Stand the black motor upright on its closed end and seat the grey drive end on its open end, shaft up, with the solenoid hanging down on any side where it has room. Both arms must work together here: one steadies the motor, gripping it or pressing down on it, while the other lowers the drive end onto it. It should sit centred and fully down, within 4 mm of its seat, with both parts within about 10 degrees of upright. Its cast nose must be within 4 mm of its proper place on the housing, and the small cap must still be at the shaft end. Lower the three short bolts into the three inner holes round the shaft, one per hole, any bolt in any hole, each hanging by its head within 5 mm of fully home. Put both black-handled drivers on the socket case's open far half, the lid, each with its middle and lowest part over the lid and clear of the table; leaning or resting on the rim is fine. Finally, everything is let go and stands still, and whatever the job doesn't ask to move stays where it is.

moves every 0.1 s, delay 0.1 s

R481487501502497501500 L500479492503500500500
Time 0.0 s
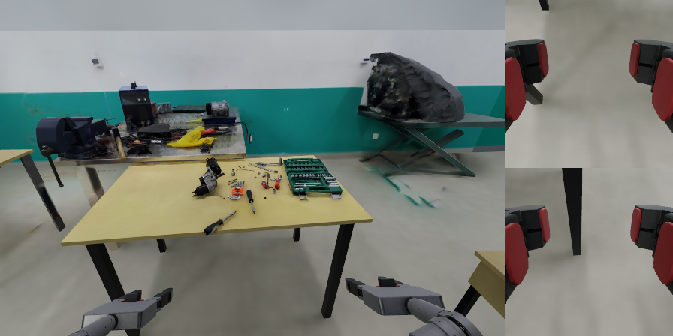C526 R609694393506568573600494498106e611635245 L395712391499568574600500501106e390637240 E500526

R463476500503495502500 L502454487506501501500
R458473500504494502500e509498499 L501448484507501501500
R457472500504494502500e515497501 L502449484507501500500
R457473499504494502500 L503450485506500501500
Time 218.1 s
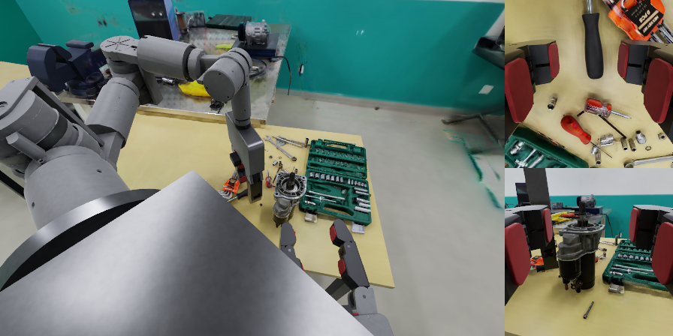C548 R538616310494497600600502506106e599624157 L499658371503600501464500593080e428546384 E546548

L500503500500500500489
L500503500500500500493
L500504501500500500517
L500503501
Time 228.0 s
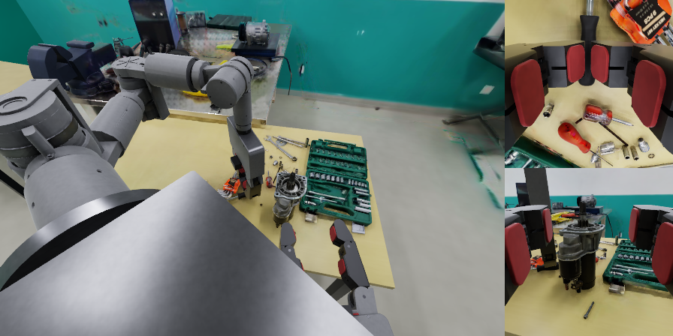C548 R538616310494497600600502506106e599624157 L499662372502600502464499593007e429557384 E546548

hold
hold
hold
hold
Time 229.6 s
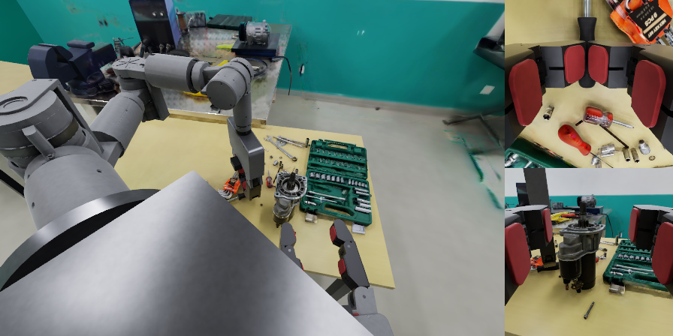C548 R538616310494497600600502506106e599624157 L499662371502600502464499593004e429557384 E546548

L500500500500500500506
L500500500500500500506
hold
hold
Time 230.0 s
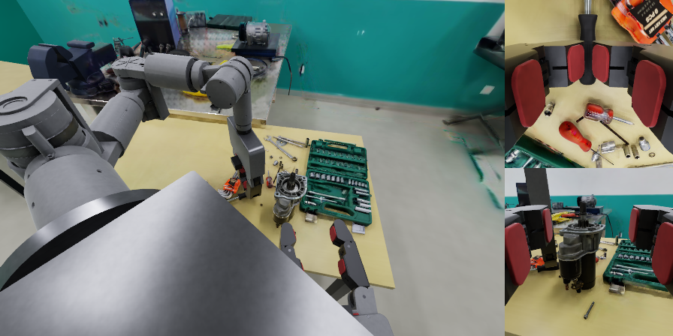C548 R538616310494497600600502506106e599624157 L499662371503600502464499593011e429557384 E546548

hold
L500500501500500500506
L500500500500500500506
L500500500500500500505
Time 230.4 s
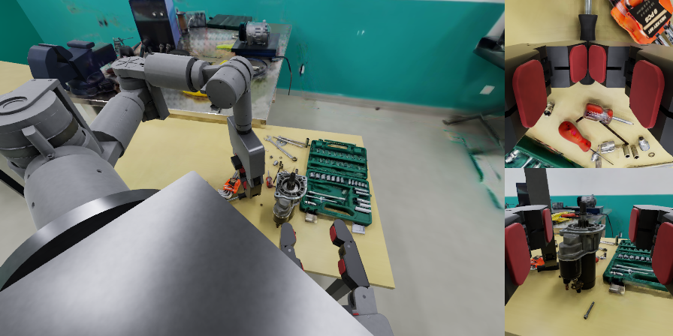C548 R538616310494497600600502506106e599624157 L499662372503600502464499593004e429557384 E546548

hold
hold
hold
L500500500500500500506
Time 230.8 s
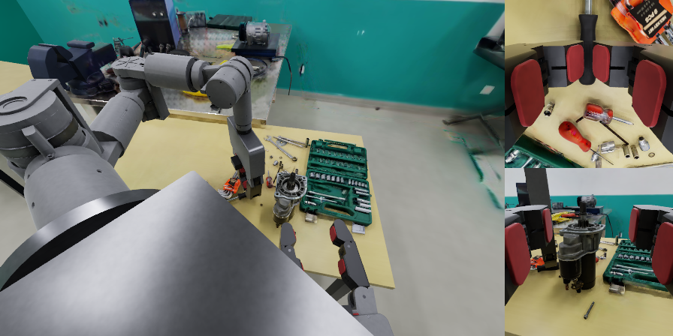C548 R538616310494497600600502506106e599624157 L499662372503600502464499593007e429557384 E546548

L500500500500500500506
L500500500500500500506
L500500500500500500506
L500500500500500500505
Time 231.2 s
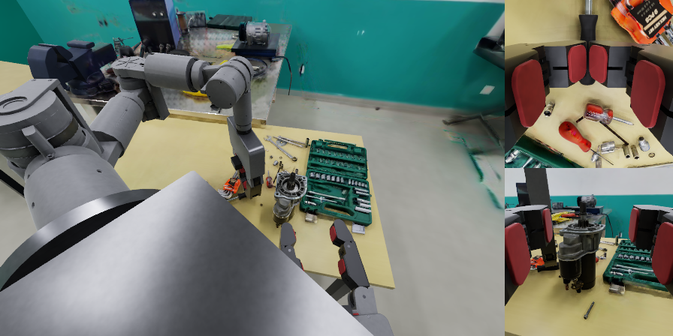C548 R538616310494497600600502506106e599624157 L499662371503600502464499593003e429557384 E546548

hold
L500500500500500500506
L500500500500500500506
L500500500500500500506
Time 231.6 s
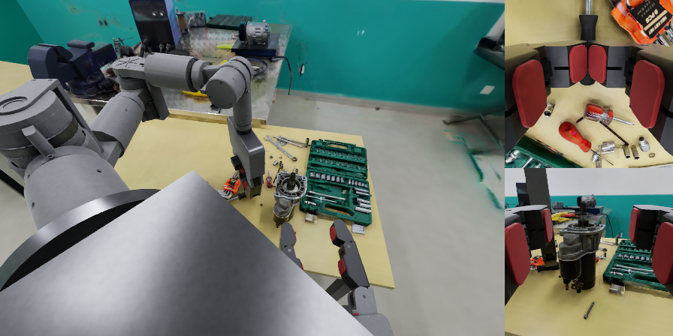C548 R538616310494497600600502506106e599624157 L499662371503600502464499593003e429557384 E546548

L500500500500500500506
L500501500500500500505
hold
hold
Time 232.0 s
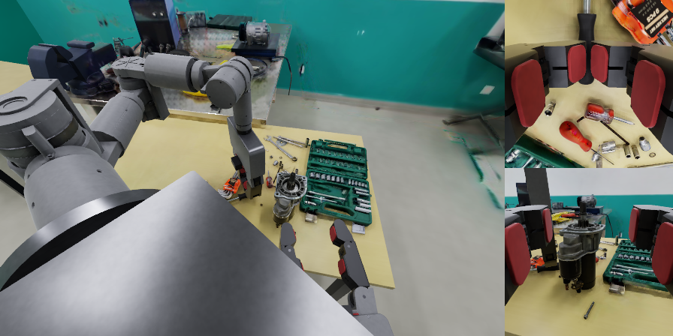C548 R538616310494497600600502506106e599624157 L500662371503600501464500593007e429557384 E546548

hold
L500500500500500500506
L500500500500500500506
L500500500500500500505
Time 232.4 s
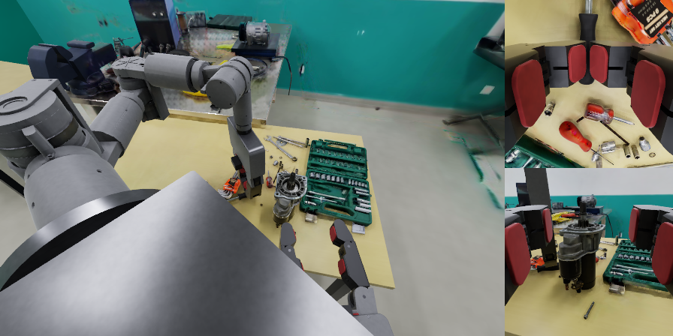C548 R538616310494497600600502506106e599624157 L500662371503600502464499593003e429557384 E546548

L500500500500500500505
hold
L500499500
L500498500
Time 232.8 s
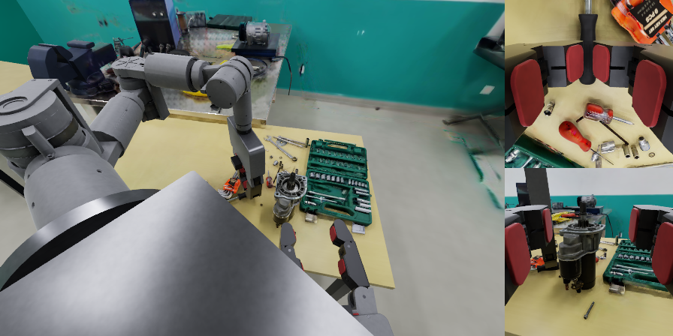C548 R538616310494497600600502506106e599624157 L499662371503600502464500593007e429557384 E546548

L500499500500500500506
L500500500500500500505
hold
hold
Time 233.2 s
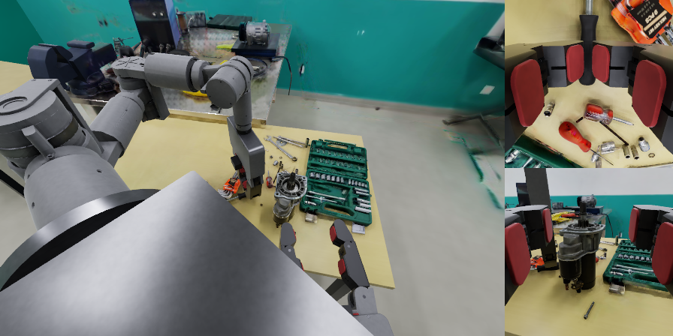C548 R538616310494497600600502506106e599624157 L499662371502600501464500593006e429557384 E546548

L500499500500500500506
L500500500500500500505
hold
L500500500500500500506
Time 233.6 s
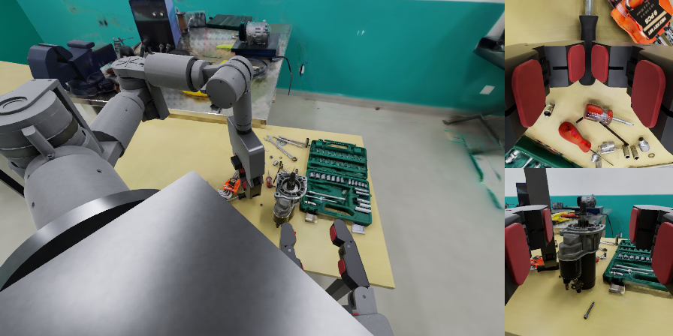C548 R538616310494497600600502506106e599624157 L499662371502600501464499593006e429557384 E546548

L500500500500500500506
L500500500500500500506
L500500500500500500505
hold
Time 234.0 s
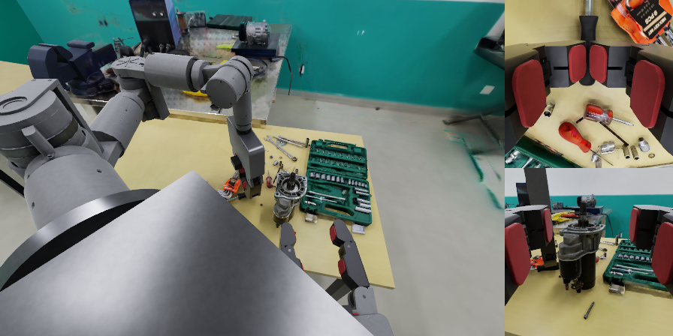C548 R538616310494497600600502506106e599624157 L499662371502600501464499593008e429557384 E546548

hold
hold
hold
L500500500500500500506
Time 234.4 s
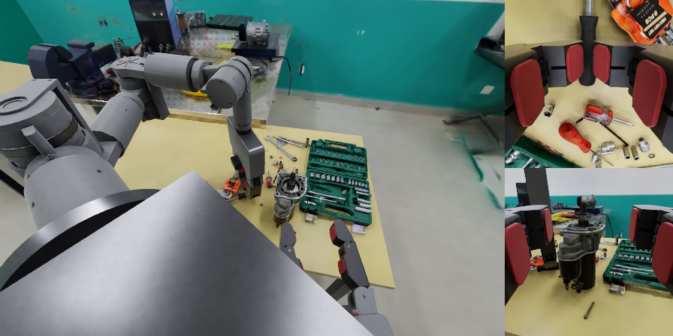C548 R538616310494497600600502506106e599624157 L499662371502600501464500593008e429557384 E546548

L500500500500500500506
L500500500500500500506
L500500500500500500505
hold
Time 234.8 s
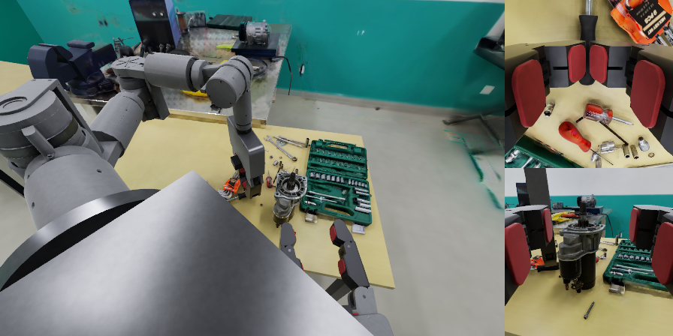C548 R538616310494497600600502506106e599624157 L499662371502600502464499593006e429557384 E546548

hold
hold
L500500500500500500506
L500500500500500500506
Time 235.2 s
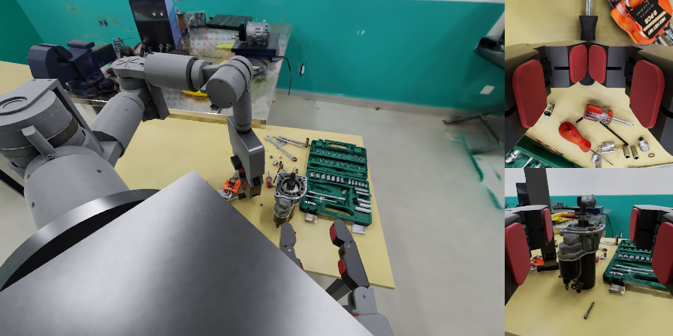C548 R538616310494497600600502506106e599624157 L499662371502600501464499593004e429557384 E546548

hold
hold
L500500500500500500506
L500500500500500500506
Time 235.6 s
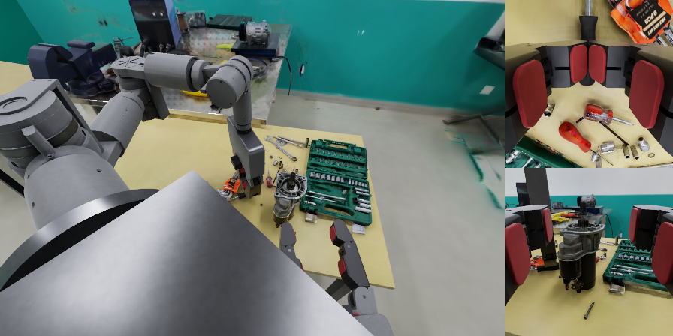C548 R538616310494497600600502506106e599624157 L499662371502600501464499593004e429557384 E546548

L500500500500500500505
hold
hold
L500500500500500500540
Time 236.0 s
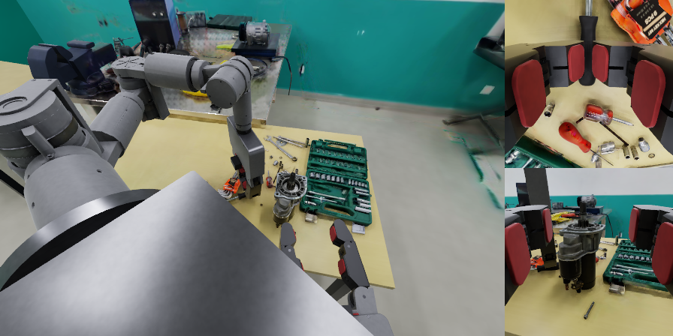C548 R538616310494497600600502506106e599624157 L499662371502600501464499593008e429557384 E546548

L500500500500500500540
L500500500500500500514
L500500500500500500510
hold
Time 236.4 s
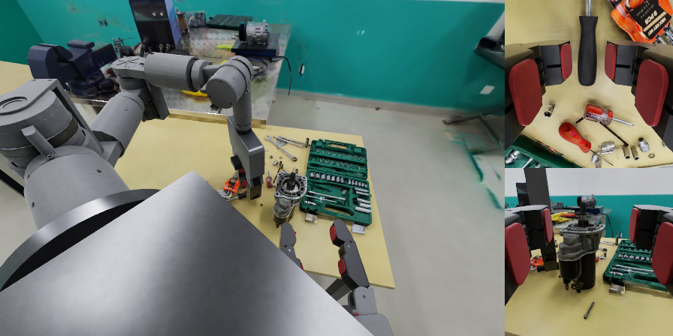C548 R538616310494497600600502506106e599624157 L499662371502600501464499593047e429557384 E546548

L500500500500500500507
L500500500500500500505
hold
hold
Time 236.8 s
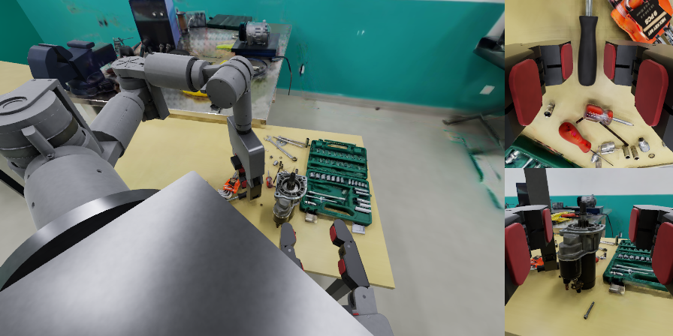C548 R538616310494497600600502506106e599624157 L499662371502600501464499593044e429557384 E546548

L500500500500500500510
hold
hold
L500500500500500500506
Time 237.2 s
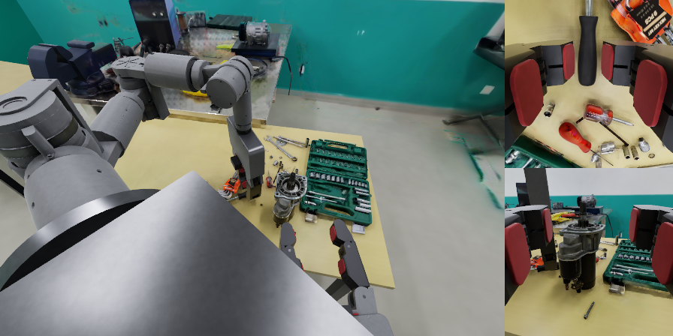C548 R538616310494497600600502506106e599624157 L499662371502600501464499593045e429557384 E546548

L500500500500500500507
hold
hold
L500500500500500500505
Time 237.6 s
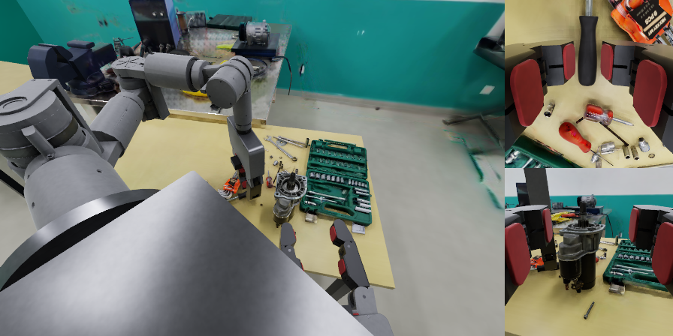C548 R538616310494497600600502506106e599624157 L499662371502600501464499593042e429557384 E546548

hold
hold
hold
L500500500500500500509
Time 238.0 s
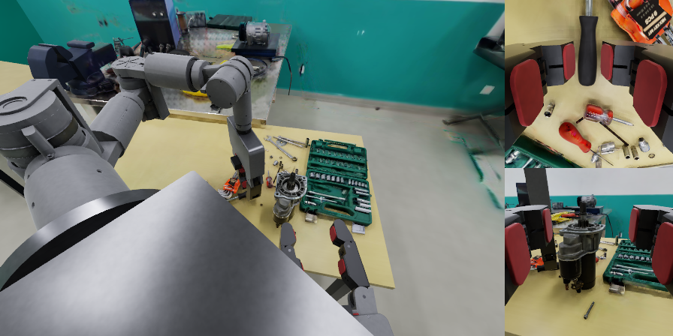C548 R538616310494497600600502506106e599624157 L499662371502600501464499593048e429557384 E546548

hold
hold
L500500500500500500505
L500500500500500500507
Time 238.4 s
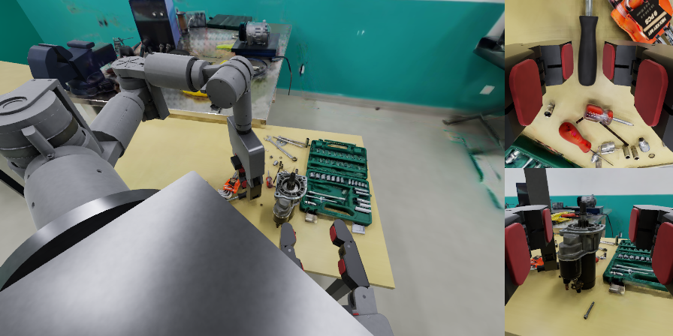C548 R538616310494497600600502506106e599624157 L499662371502600501464500593051e429557384 E546548

hold
hold
L500500500500500500506
hold
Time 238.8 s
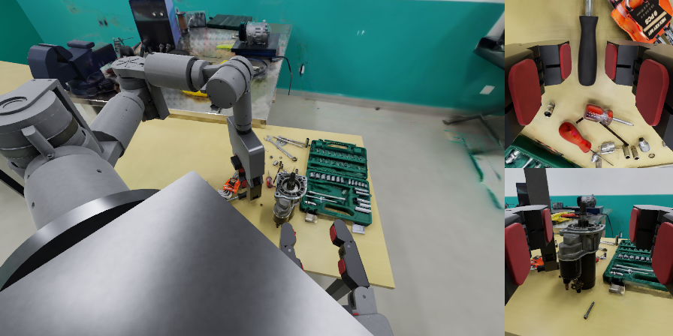C548 R538616310494497600600502506106e599624157 L499662371502600501464500593053e429557384 E546548

hold
hold
L500500500500500500510
hold
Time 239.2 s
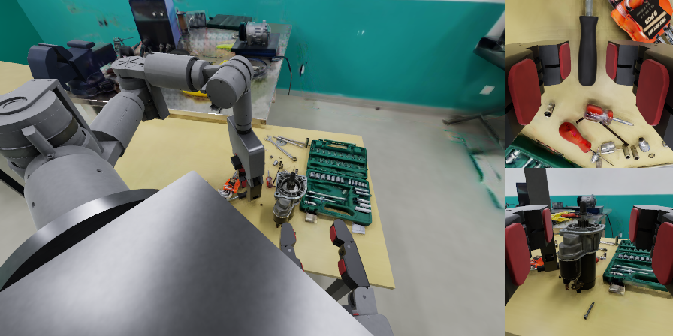C548 R538616310494497600600502506106e599624157 L499662371502600501464500593054e429557384 E546548

hold
L500500500500500500505
L500500500500500500507
hold
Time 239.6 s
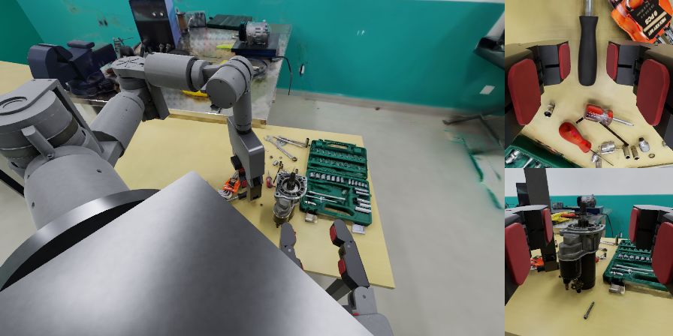C548 R538616310494497600600502506106e599624157 L499662371502600501464500593053e429557384 E546548

hold
L500500500500500500506
hold
hold
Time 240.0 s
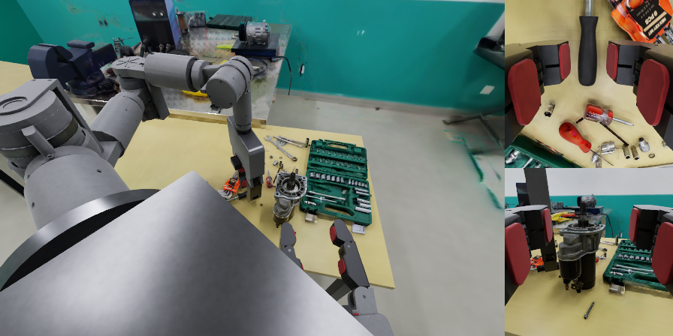C548 R538616310494497600600502506106e599624157 L499662371502600501464500593051e429557384 E546548

hold
L501501499500504500508
L501503499500508500500
L501504498500509500500
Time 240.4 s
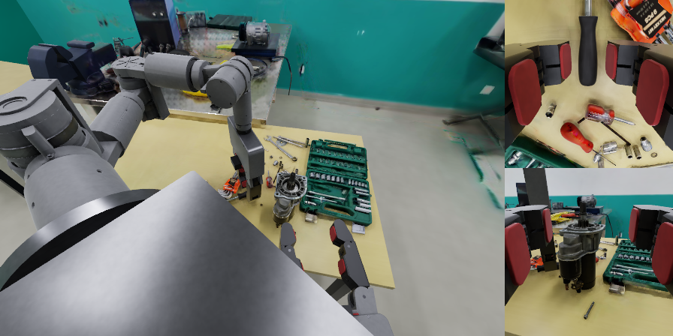C548 R538616310494497600600502506106e599624157 L499662371502600501468499595047e429557384 E546548

L501503498501509501507
L501501499500505500506
L500502500500501500495
L500504500e501509499
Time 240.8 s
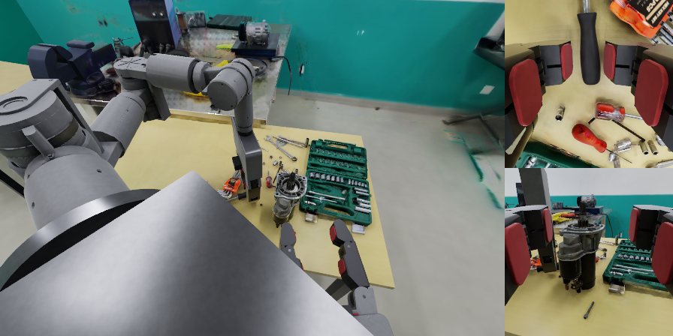C548 R538616310494497600600502506106e599624157 L500662370502600502477499597048e430557384 E546548

L500503501500500500506e500510499
L498503499500500500460
L500501500500500500460
L500500500500500500489
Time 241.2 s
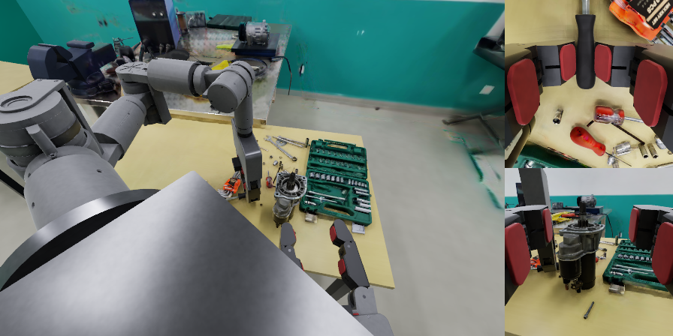C548 R538616310494497600600502506106e599624157 L500664371502600502477499597013e430560384 E546548

hold
hold
hold
hold
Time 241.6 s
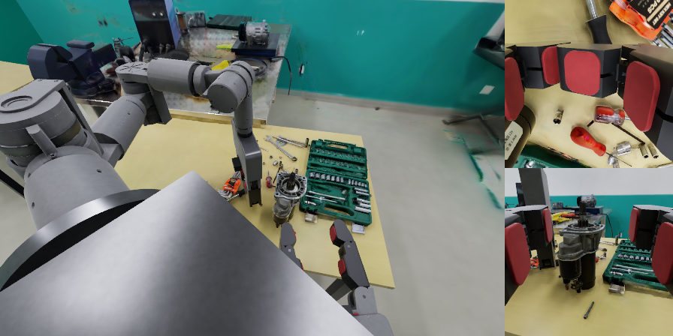C548 R538616310494497600600502506106e599624157 L500664371502600502477499597000e430560384 E546548

hold
hold
hold
hold
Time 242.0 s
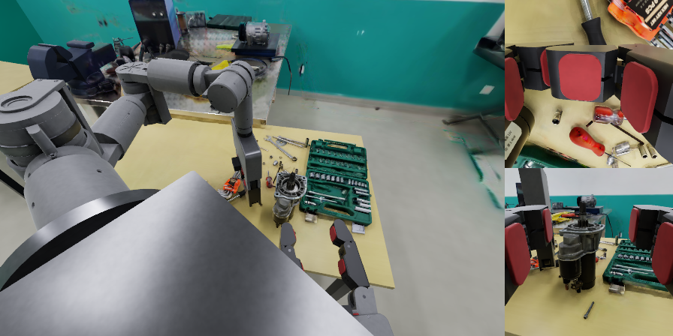C548 R538616310494497600600502506106e599624157 L500664371502600502477499597001e430560384 E546548

hold
hold
hold
hold
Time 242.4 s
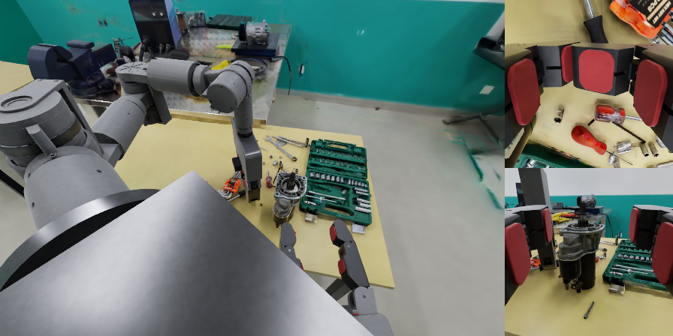C548 R538616310494497600600502506106e599624157 L500664371502600502478498597001e430560384 E546548

hold
hold
hold
hold
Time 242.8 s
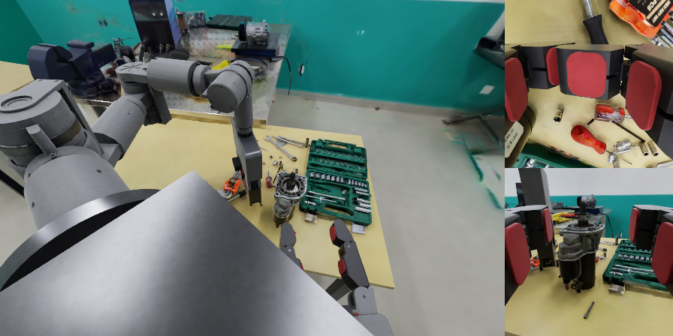C548 R538616310494497600600502506106e599624157 L500663371503600502478499597000e430560384 E546548

hold
hold
hold
hold
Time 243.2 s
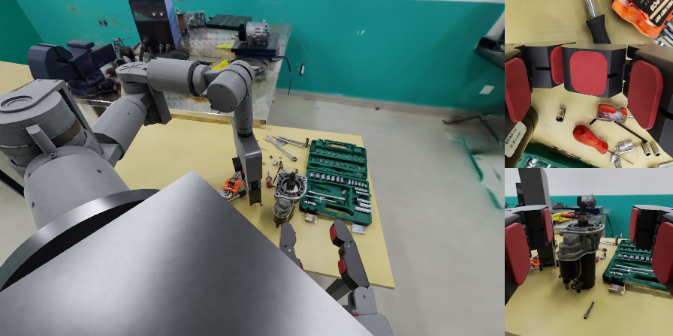C548 R538616310494497600600502506106e599624157 L500663370503600502478499597001e430560384 E546548

hold
hold
hold
hold
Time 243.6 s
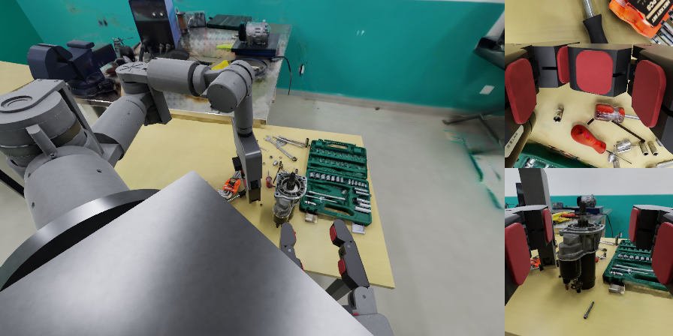C548 R538616310494497600600502506106e599624157 L500663371503600502478498597001e430560384 E546548

hold
hold
hold
hold
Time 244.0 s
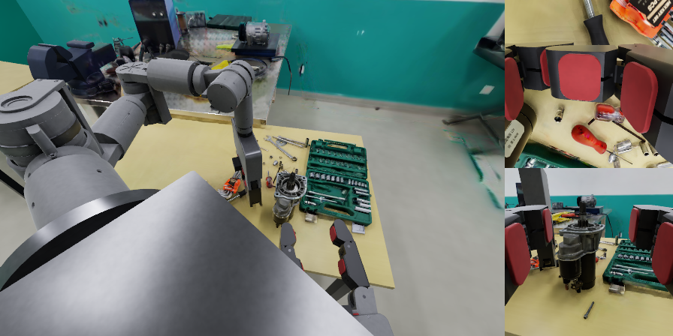C548 R538616310494497600600502506106e599624157 L500663371503600502478499597001e430560384 E546548

hold
hold
hold
hold
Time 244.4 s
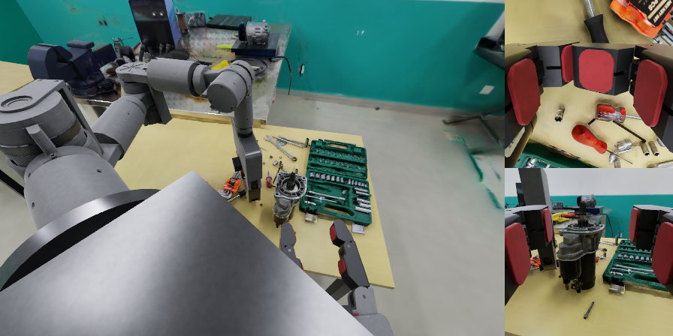C548 R538616310494497600600502506106e599624157 L500663371503600502478499597001e430560384 E546548

hold
hold
hold
hold
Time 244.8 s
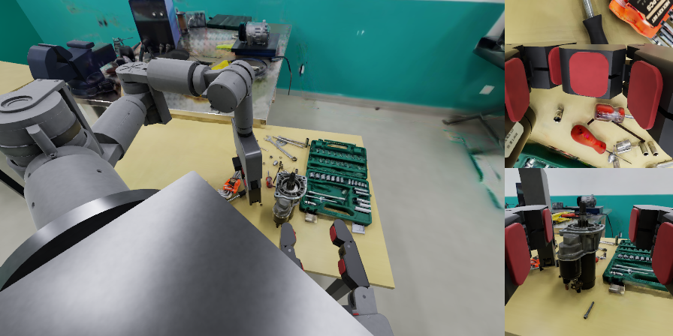C548 R538616310494497600600502506106e599624157 L500663371503600502478499597000e430560384 E546548

hold
hold
hold
hold
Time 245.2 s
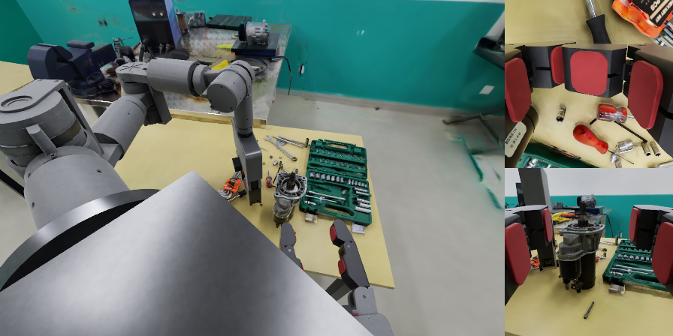C548 R538616310494497600600502506106e599624157 L500663370503600502478499597001e430560384 E546548

hold
hold
hold
hold
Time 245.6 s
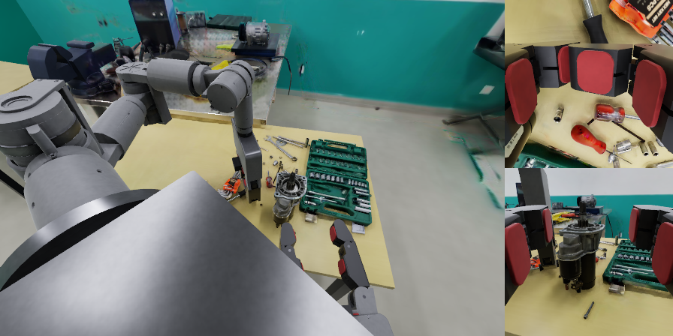C548 R538616310494497600600502506106e599624157 L500663371503600502478498597001e430560384 E546548

hold
hold
hold
hold
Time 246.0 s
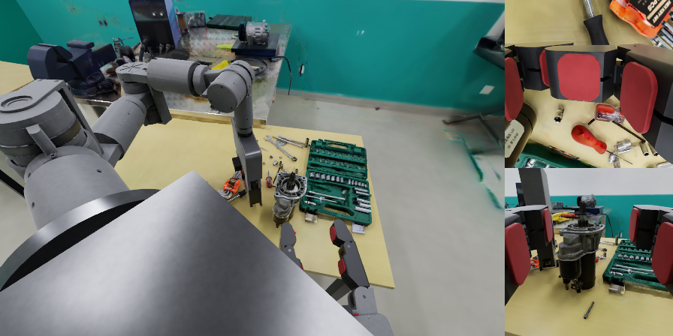C548 R538616310494497600600502506106e599624157 L500663371503600502478499597001e430560384 E546548

hold
hold
hold
hold
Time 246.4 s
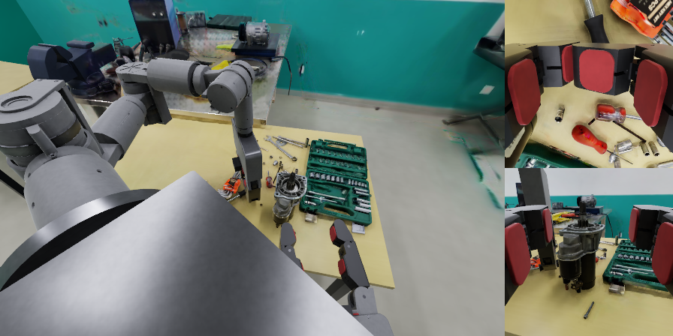C548 R538616310494497600600502506106e599624157 L500663371503600502478499597001e430560384 E546548

hold
hold
hold
hold
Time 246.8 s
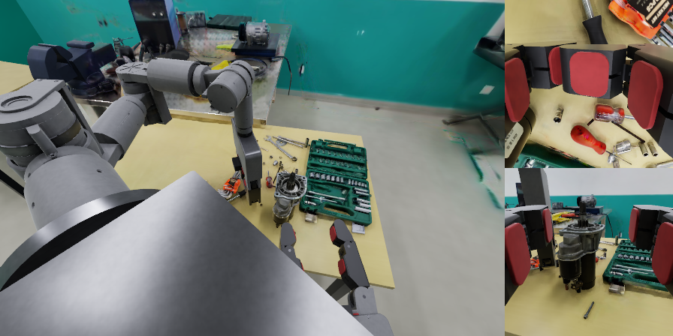C548 R538616310494497600600502506106e599624157 L500663371503600502478499597000e430560384 E546548

hold
hold
hold
hold
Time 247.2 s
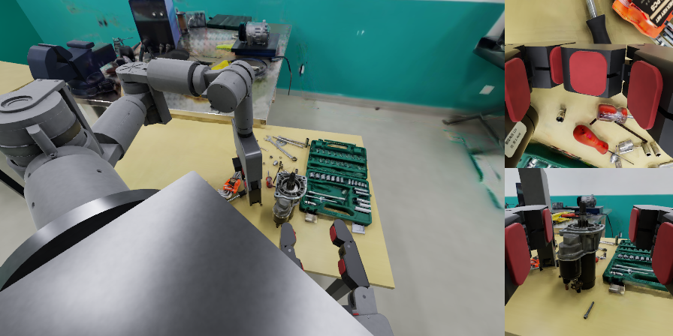C548 R538616310494497600600502506106e599624157 L500663370503600502478499597001e430560384 E546548

hold
hold
hold
hold
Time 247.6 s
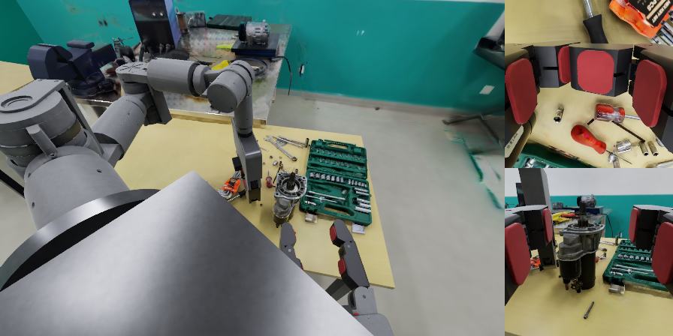C548 R538616310494497600600502506106e599624157 L500663371503600502478498597001e430560384 E546548

hold
hold
hold
hold
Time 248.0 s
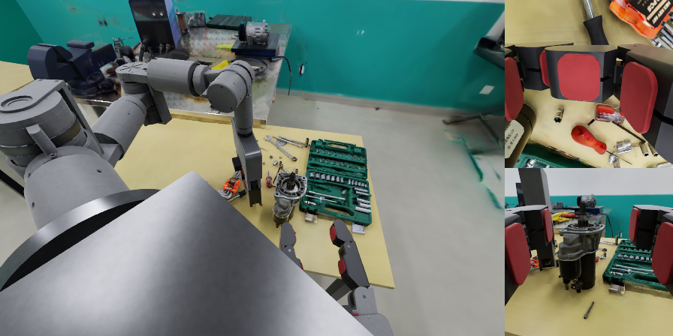C548 R538616310494497600600502506106e599624157 L500663371503600502478499597000e430560384 E546548

hold
hold
hold
hold
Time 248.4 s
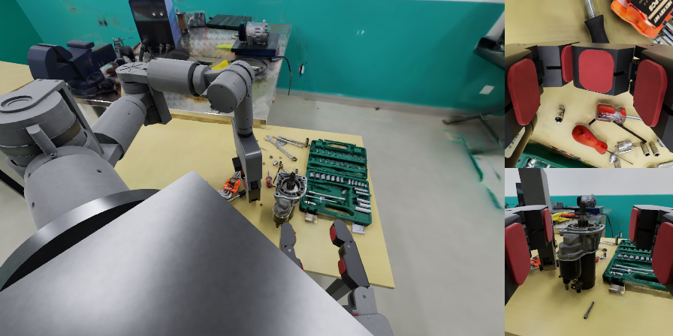C548 R538616310494497600600502506106e599624157 L500663371503600502478499597001e430560384 E546548

hold
hold
hold
hold
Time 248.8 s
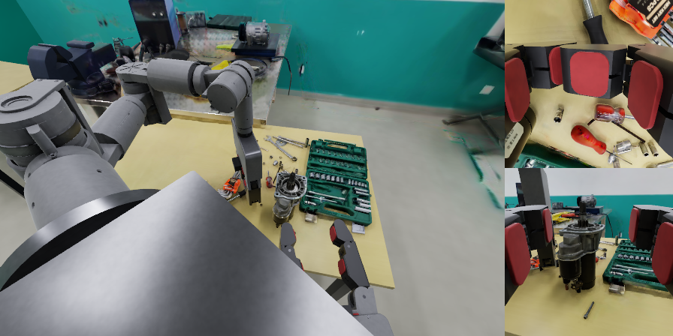C548 R538616310494497600600502506106e599624157 L500663370503600502478499597000e430560384 E546548

hold
hold
hold
hold
